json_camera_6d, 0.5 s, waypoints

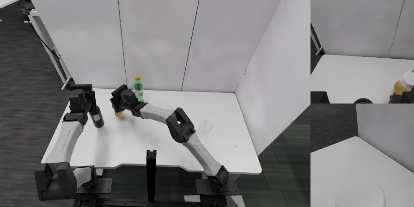R -236 9 1124, -72 -23 65, 64 -57 51, 49. L -334 -2 964, -7 -45 89, 100 -4 6, 26. Camera 968, 2 -66 -75
{"right": {"position": [-0.236, 0.009, 1.124], "rotation": [-0.253, -0.789, -0.561, 0.644, -0.569, 0.511], "gripper": 0.049}, "left": {"position": [-0.334, -0.002, 0.964], "rotation": [-0.004, -0.894, -0.448, 0.998, -0.035, 0.061], "gripper": 0.026}}

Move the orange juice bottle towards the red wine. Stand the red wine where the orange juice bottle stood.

{"right": {"position": [-0.233, 0.019, 1.136], "rotation": [-0.269, -0.795, -0.543, 0.644, -0.568, 0.512], "gripper": 0.032}, "left": {"position": [-0.334, -0.002, 0.964], "rotation": [-0.004, -0.894, -0.447, 0.998, -0.035, 0.061], "gripper": 0.000}}
